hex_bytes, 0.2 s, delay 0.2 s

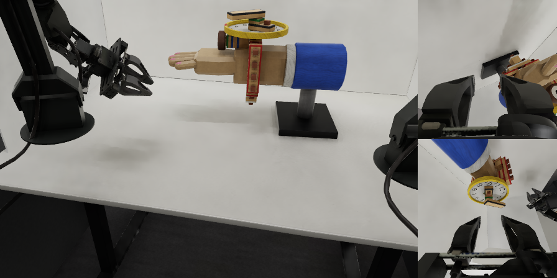R 186 76 863, -57 72 39, -59 -2 -81, 49. L -150 299 741, 70 64 31, 0 -44 90, 30. Camera 476, 0 52 86, 100 0 0

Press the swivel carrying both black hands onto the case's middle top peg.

7FF8027F88008008004078008008008008008008CC
